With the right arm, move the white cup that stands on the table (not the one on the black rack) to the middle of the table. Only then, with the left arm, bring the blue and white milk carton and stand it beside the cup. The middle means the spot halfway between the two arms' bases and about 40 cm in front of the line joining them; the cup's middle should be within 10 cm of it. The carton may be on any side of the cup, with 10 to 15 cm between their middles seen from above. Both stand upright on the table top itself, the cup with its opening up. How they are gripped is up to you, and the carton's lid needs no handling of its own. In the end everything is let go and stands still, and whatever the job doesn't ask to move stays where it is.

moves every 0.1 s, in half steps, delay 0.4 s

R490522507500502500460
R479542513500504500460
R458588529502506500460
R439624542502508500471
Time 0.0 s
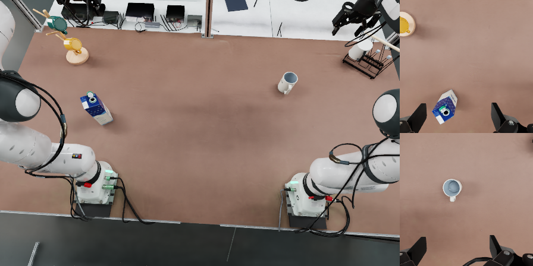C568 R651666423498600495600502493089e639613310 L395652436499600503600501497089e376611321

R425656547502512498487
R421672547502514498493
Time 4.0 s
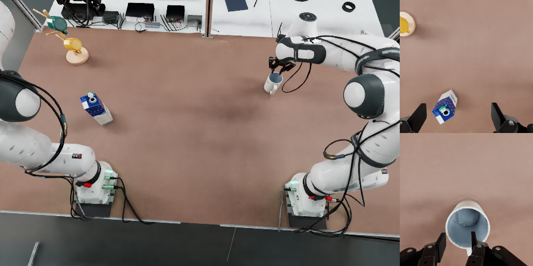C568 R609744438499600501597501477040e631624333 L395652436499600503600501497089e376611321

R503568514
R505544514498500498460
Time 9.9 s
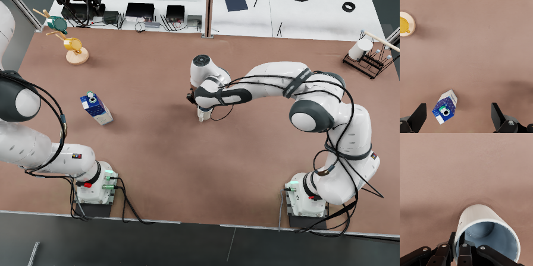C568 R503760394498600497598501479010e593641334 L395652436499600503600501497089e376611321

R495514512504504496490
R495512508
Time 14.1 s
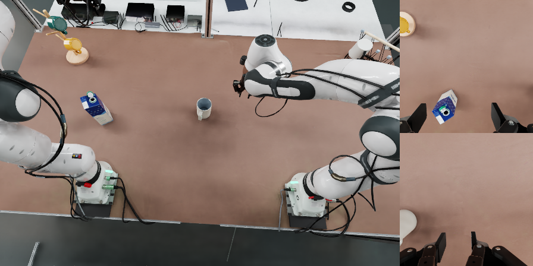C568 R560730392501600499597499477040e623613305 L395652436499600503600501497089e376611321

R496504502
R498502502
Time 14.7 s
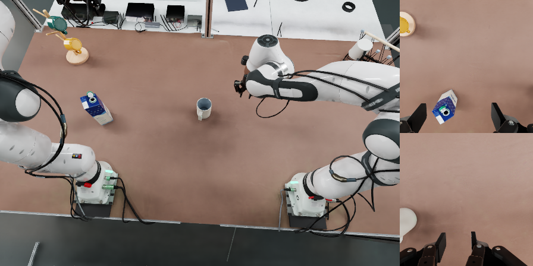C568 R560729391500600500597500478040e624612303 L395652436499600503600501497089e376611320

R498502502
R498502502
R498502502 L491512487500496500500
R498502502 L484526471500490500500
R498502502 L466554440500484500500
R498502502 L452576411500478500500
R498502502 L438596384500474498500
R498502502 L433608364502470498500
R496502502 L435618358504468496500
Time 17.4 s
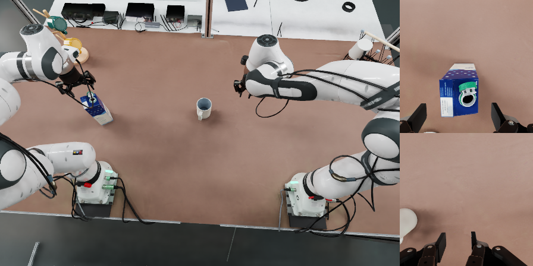C568 R560729392500600500597500478040e624612303 L368719390499600497589502546089e376614278

hold
hold
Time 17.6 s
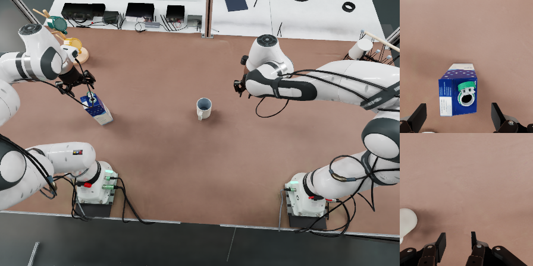C568 R560729392500600500597500478040e624612303 L368718390500600499589501546089e376614277

hold
hold
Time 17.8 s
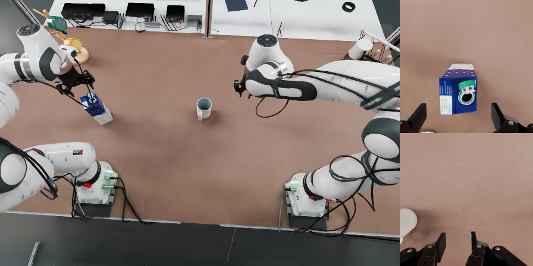C568 R560729392500600500597500478040e624612303 L368717390500600499588500547089e376615275

L500500504
L500500504
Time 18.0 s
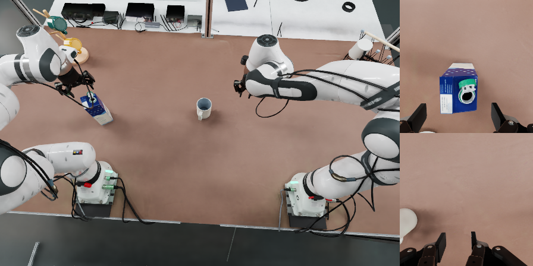C568 R560729392500600500597500478040e624612303 L369717389500600500588500547089e376615275

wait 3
L500520498
L499538490
L499568490
L499592490
L500598494
L500596496
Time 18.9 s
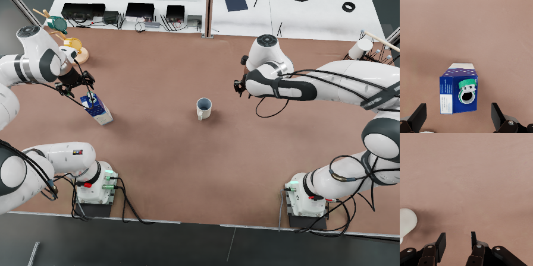C568 R560729392500600500597500478040e624612303 L369718389500600500588500548089e377615274

L500576498
L500558500
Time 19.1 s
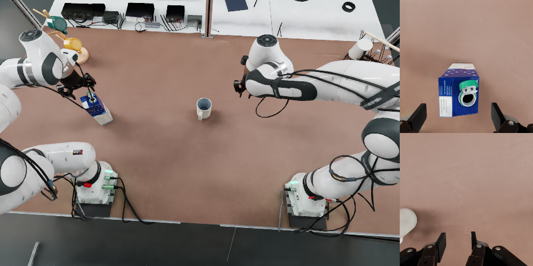C568 R560729392500600499597500478040e624612303 L368722388500600501588500548089e376615275

L500534500
L500518502
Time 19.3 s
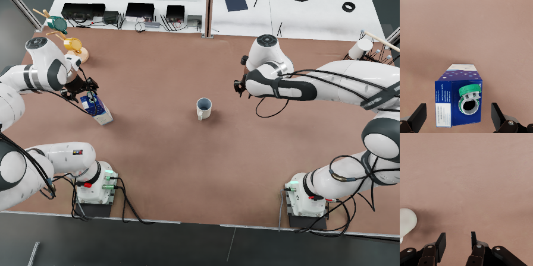C568 R560729392500600499597500478040e624612303 L368729388500600501588499548089e376614278

L500508500500500500460
L500504500500500500460
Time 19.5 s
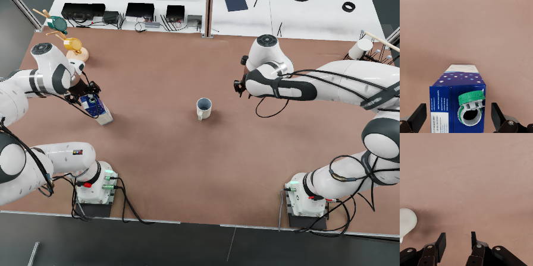C568 R560729392500600499597500478040e624612303 L368734388500600501588500548089e376613281

L500504500500500500460
L500506498500502500460
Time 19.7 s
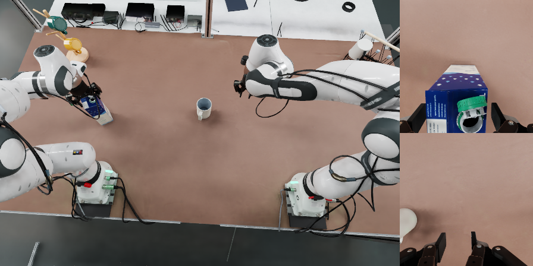C568 R560729392500600499597500478040e624612303 L368737388500600500588500548089e376612284

L500506498500502500460
L500506498500502500460
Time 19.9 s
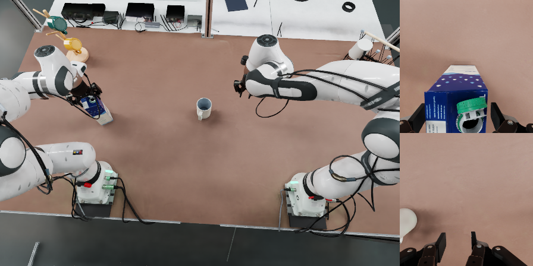C568 R560729392500600499597500478040e624612303 L368738388500600500588500548079e376612284

L500484498500502500460
L500460498
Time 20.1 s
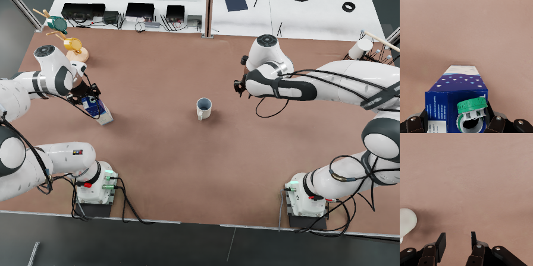C568 R560729392500600499597500478040e624612303 L368738388500600500588500548070e376612284

L500436498
L500410496
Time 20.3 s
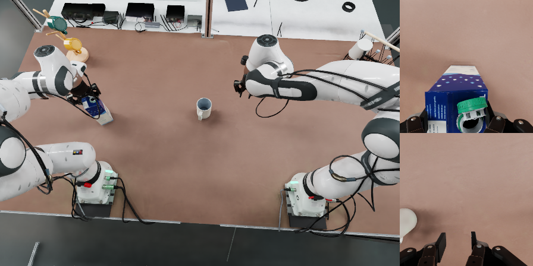C568 R560729392500600499597500478040e624612303 L368738388500600500588500548070e376612284

L500418498
L500436496
L500460494
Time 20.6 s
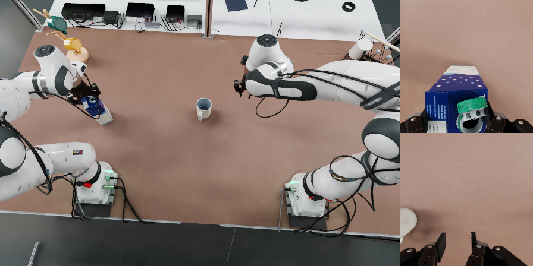C568 R560729392500600499597500478040e624612303 L368737388500600500588500548070e376612284

L499474492
L500480494
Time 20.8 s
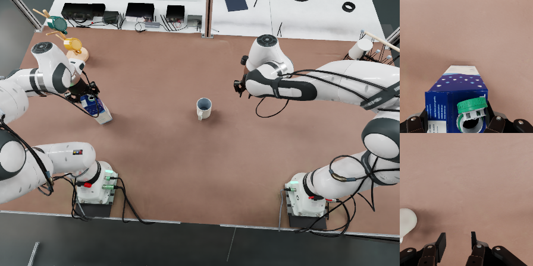C568 R560729392500600499597500478040e624612303 L368733388500600500588500548070e376613281

L500480494
L500480496
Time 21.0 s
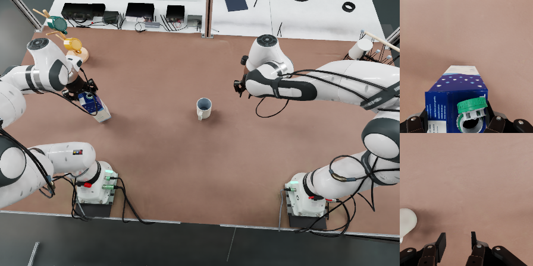C568 R560729392500600499597500478040e624612303 L368729389500600501588499548070e376614279

L500484498
L500490500
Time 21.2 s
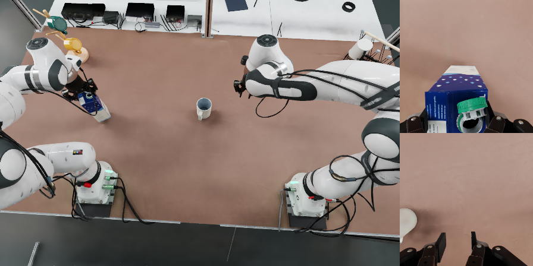C568 R560729392500600499597500478040e624612303 L368729388500600501588499548070e376614278

L500496500
hold
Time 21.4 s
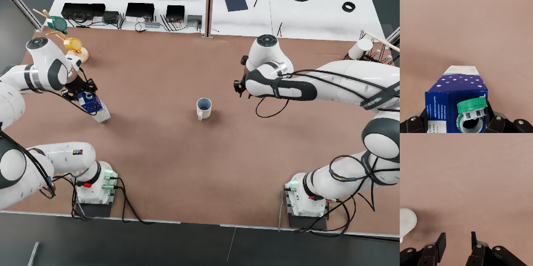C568 R560729392500600499597500478040e624612303 L368728388500600500588500548070e376614278

hold
hold
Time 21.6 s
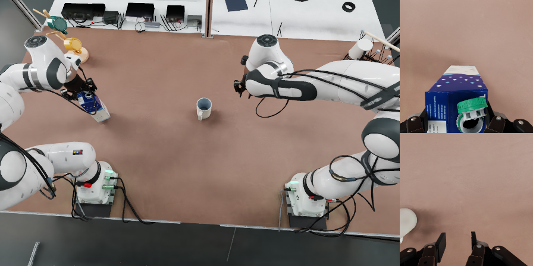C568 R560729392500600499597500478040e624612303 L368726388500600500588500548070e376614277

hold
hold
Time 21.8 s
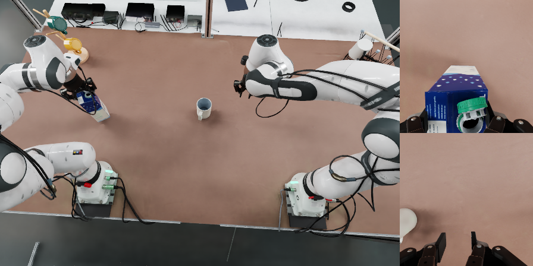C568 R560729392500600499597500478040e624612303 L368726388500600500588500547070e376614276

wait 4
L522502503
L546502503
L595502506
L637500509
L671500511
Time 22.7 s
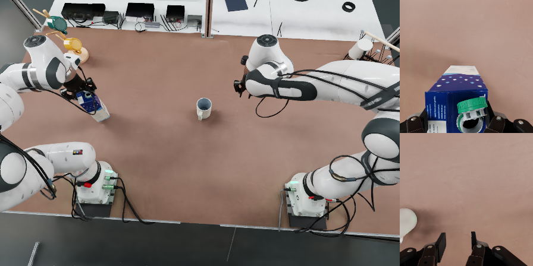C568 R560729392500600500597500478040e624612303 L369726388500600500588500547070e376615276

L685498516
L692498520
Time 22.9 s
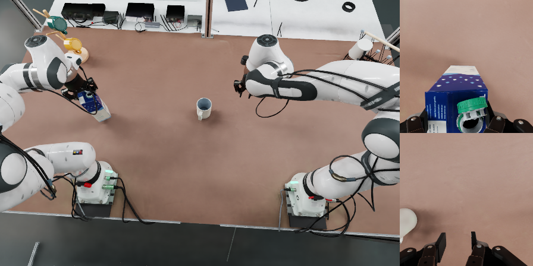C568 R560729392500600500597500478040e624612303 L371726388501600500588499547070e377615276

L692500524
L692504526
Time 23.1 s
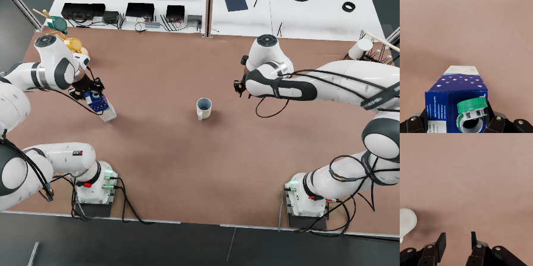C568 R560729392500600500597500478040e624612303 L381726388501600500589499546070e377615276

L696506528
L698508529
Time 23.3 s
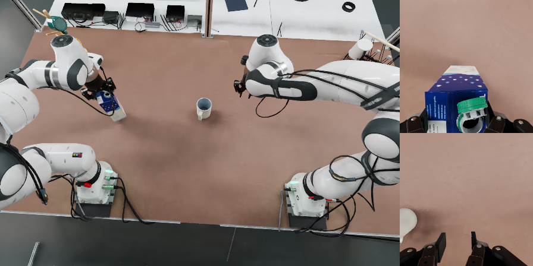C568 R560729392500600500597500478040e624612303 L395725388500600501589499546070e377614277

L700508529
L702508527496496496490
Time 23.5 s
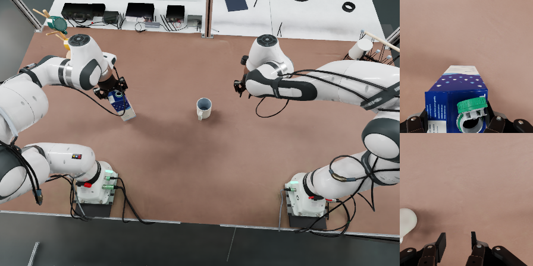C568 R560729392500600500597500478040e624612303 L408724388500600501589500546070e378613280

L700508529
L698516531
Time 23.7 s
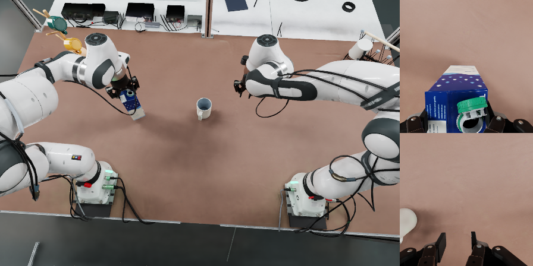C568 R560729392500600500597500478040e624612303 L422724389499600501589500546070e379612286

L696524532
L676542531
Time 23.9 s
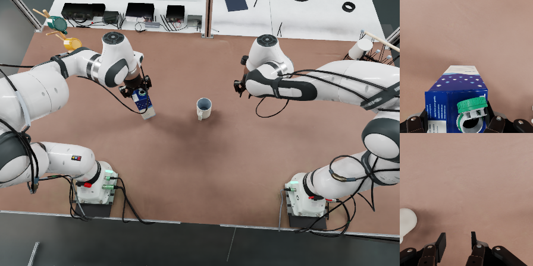C568 R560729392500600499597500478040e624612303 L432724390499600501589500546070e381611291

L658558528
L612568525
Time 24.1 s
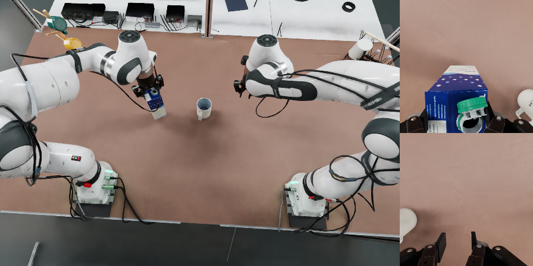C568 R560729392500600499597500478040e624612303 L450724390501600500589499546070e384610301

L574570521
L541560517
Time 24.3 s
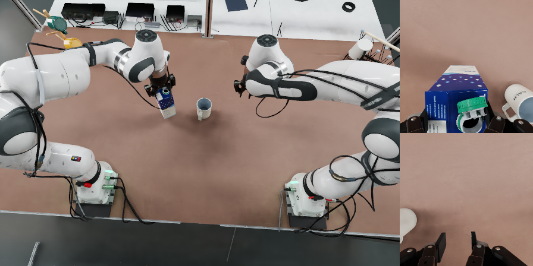C568 R560729392500600499597500478040e624612303 L463724391500600500589500546070e386611311

L523546515506498502490
L517526513508498501490
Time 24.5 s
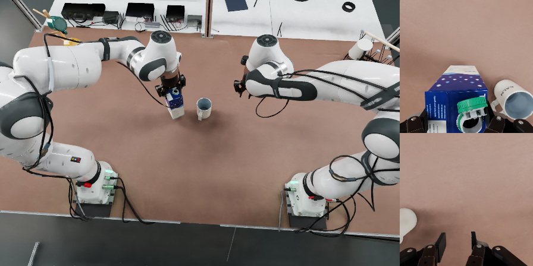C568 R560729391500600499597500478040e624612303 L473728392500600499589500546070e389613321

L515512511508498501490
L515506511508498501490
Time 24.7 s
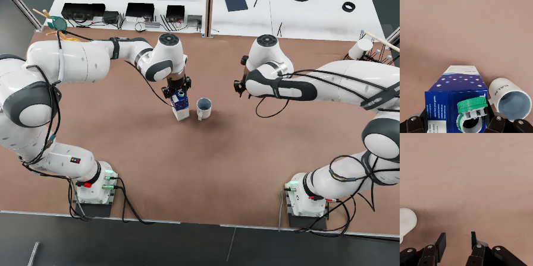C568 R560729391500600499597500478040e624612303 L478733393501600497589501546070e391615328

L513504511508498501490
L513506511508498501490
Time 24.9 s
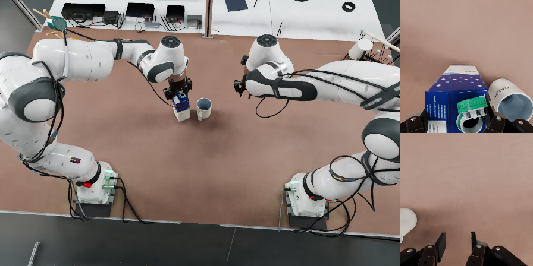C568 R560729391500600499597500478040e624612303 L479736393501600496588501547070e392617331

L513506511508498501490
L512506507506498502490
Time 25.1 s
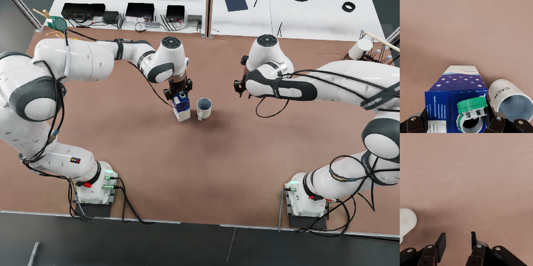C568 R560729391500600499597500478040e624612303 L479737393501600496588501547070e392617332

L508506503
L506506504
L502504504
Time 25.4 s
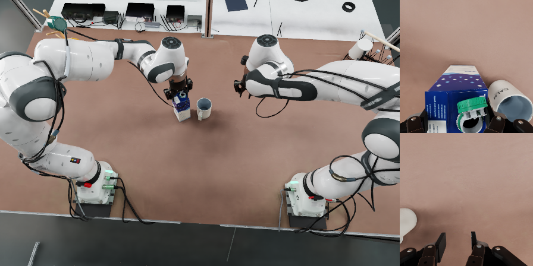C568 R560729391500600499597500478040e624612303 L479737394501600497588501547070e392617332

L500502504
hold
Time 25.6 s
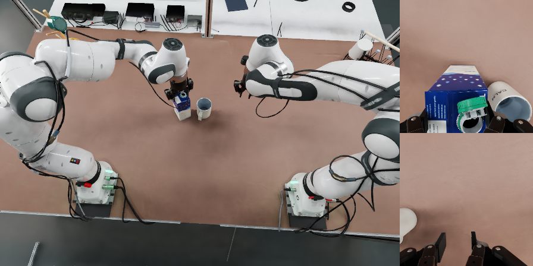C568 R560729391500600499597500478040e624612303 L480737394500600500588500547070e392617332

hold
L498500498500502500519
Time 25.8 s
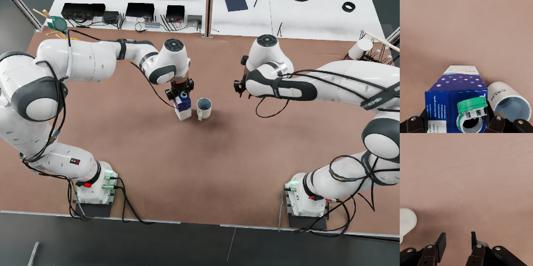C568 R560729391500600499597500478040e624612303 L481737394500600500588500548070e393617332

L498500498500502500519
L498500498500502500519
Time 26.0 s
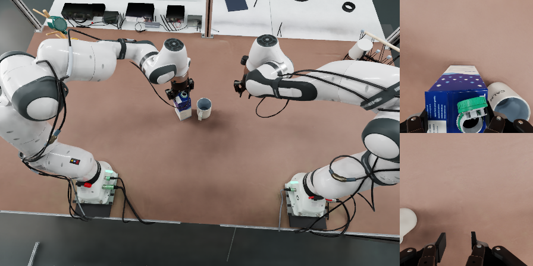C568 R560729391500600499597500478040e624612303 L481737395500600500588500548070e393617333

L498498498500502500512
L498478498
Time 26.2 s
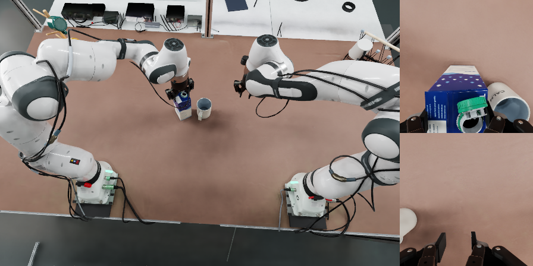C568 R560729391500600500597500478040e624612303 L481737395500600500588500548070e393617333

L498458498
L498416498
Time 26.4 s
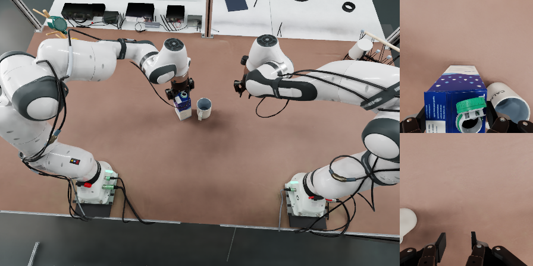C568 R560729391500600500597500478040e624612303 L481737395500600500588500548083e393617333

L494378494
L475352488
